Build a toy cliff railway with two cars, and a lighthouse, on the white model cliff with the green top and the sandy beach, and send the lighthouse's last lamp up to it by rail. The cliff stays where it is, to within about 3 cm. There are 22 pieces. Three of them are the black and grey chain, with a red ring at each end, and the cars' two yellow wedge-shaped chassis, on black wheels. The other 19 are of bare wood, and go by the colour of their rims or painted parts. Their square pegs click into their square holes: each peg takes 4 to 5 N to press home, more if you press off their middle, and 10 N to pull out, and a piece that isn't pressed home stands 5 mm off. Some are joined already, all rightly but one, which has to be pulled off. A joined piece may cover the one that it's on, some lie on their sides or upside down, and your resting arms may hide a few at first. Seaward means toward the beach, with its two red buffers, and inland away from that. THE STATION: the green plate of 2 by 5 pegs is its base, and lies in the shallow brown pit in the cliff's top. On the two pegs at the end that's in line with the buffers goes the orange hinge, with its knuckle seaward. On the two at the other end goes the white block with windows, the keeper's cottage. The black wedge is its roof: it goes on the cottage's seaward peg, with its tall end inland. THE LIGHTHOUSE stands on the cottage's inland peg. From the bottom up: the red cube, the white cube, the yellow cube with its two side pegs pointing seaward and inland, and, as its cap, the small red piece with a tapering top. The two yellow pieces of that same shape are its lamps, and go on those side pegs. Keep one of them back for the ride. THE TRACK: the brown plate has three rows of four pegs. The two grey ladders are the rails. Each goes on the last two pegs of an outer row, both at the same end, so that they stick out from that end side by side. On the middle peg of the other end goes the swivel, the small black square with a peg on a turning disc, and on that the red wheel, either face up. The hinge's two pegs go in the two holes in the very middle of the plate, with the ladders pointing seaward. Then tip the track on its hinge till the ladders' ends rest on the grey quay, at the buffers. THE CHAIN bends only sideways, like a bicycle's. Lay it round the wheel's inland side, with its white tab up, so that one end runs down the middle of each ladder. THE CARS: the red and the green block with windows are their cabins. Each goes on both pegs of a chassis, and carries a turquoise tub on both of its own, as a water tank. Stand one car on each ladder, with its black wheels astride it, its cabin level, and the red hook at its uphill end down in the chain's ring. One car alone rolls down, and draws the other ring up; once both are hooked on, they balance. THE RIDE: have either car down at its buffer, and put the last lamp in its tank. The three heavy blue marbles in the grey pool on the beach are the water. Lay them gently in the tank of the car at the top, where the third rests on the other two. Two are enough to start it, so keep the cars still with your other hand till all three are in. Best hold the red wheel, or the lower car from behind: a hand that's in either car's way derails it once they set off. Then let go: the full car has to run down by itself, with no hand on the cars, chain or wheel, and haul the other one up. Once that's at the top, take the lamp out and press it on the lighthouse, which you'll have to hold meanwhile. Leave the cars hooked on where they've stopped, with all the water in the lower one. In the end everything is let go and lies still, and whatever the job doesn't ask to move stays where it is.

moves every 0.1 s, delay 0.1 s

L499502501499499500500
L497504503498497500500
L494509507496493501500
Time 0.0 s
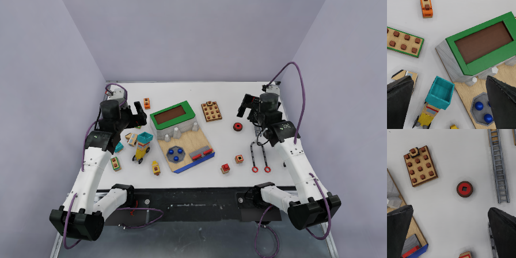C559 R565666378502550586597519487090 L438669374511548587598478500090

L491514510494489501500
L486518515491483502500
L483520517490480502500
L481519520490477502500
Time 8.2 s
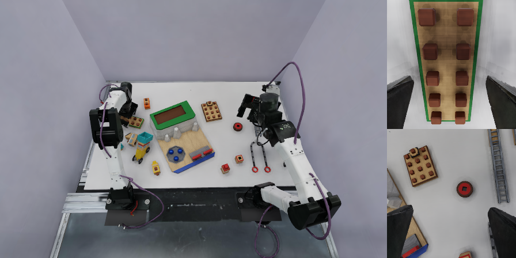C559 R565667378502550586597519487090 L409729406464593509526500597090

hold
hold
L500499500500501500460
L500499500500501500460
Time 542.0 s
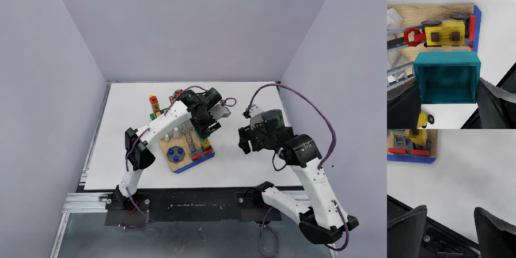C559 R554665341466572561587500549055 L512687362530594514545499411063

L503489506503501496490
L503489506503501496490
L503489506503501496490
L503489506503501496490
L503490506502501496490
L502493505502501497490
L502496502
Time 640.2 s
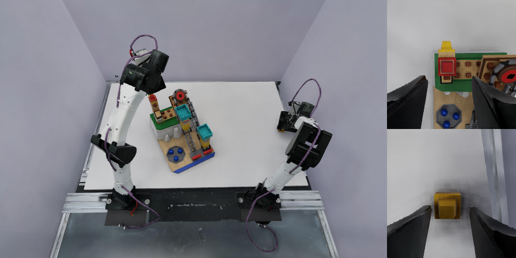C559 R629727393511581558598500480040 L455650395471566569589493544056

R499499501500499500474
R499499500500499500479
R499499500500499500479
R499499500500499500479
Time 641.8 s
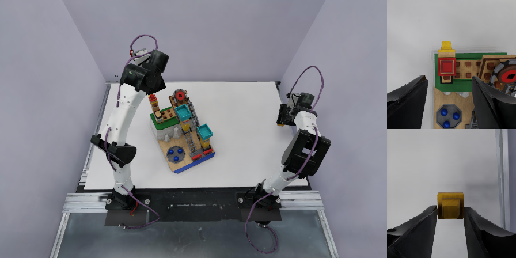C559 R619709392509580559599500486030 L455650395471566569589493544056

R461477484498498501490
R459479482498498501490
R471486484
R471486483498499501490
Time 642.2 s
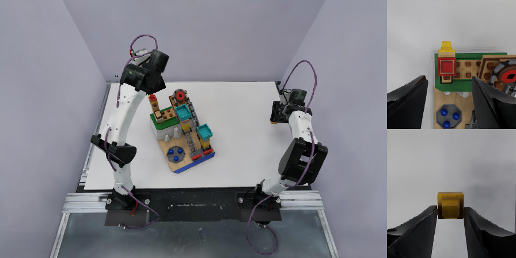C559 R606701391505579561600499492030 L455650395471566569589493544056

R471486483497500501490
R463485482497499501490
R471487485
R472485485498500500490
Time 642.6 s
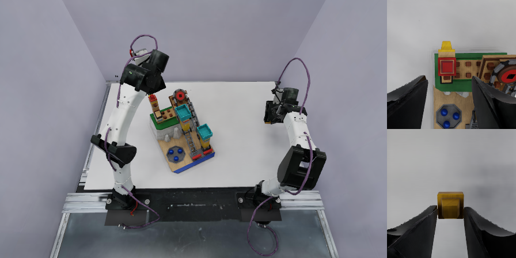C559 R596697388503580560600500496030 L455650395471566569589493544056

R473485484498500500490
R465482483498499500490
R460477483499498500490
R461474484500499500490
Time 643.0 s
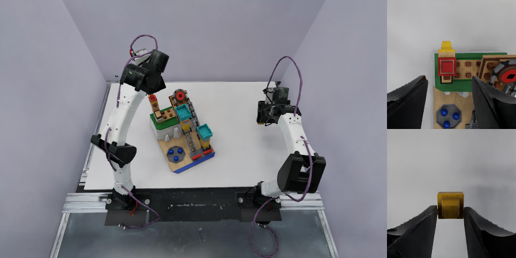C559 R587694385501581559600500499030 L455650395471566569589493544056

R463472485500500500490
R477475491
R478473492502502500490
R477472491502501500490
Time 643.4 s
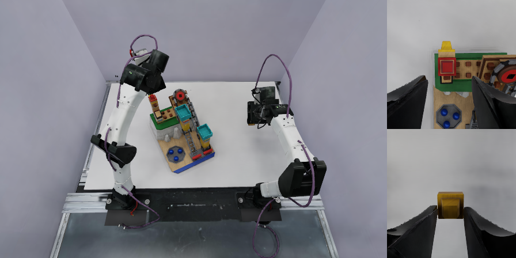C559 R573690381497582558600500505030 L455650395471566569589493544056

R467469489502500499490
R476472492
R477472491502501500490
R478474490501502500490
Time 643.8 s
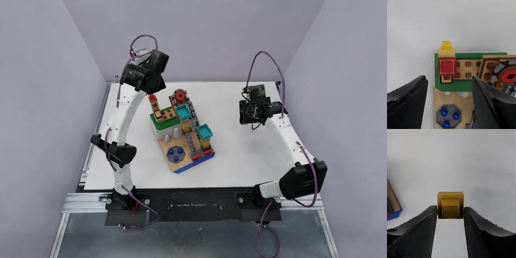C559 R562685379495581558600500509030 L455650395471566569589493544056

R470471489501501499490
R475476492
R476480493500501499490
R477485493499501498490
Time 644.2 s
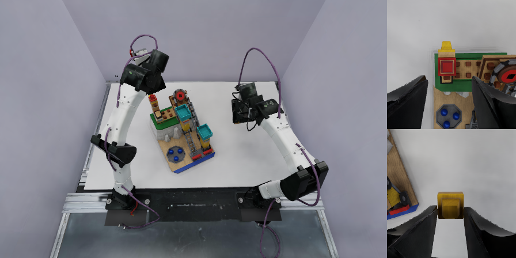C559 R552678376492580559599501513030 L455650395471566569589493544056

R470483492499500498490
R461484491500496499490
R462488492500495499490
R465492494500495499490
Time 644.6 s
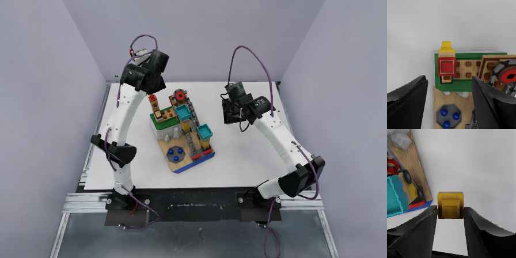C559 R542675373489581558598500517030 L455650395471566569589493544056

R464498496500493498490
R463501498501491499490
R465502499502491499490
R473499502502493500490
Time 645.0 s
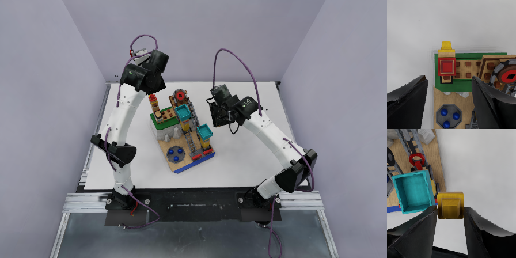C559 R528676370484582555596500529030 L455650395471566569589493544056

R476496505503494501490
R478495507504494501490
R478494507504494501490
R479494506504494502490
